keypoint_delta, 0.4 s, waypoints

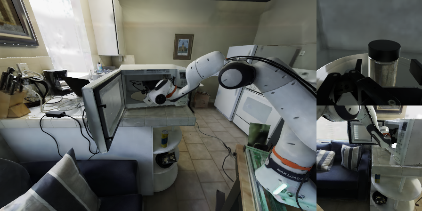R -86 293 973, -30 12 95, 95 1 31, 74. Camera 982, 1 41 91, 100 -2 0

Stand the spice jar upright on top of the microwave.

R492507512504505501496503498
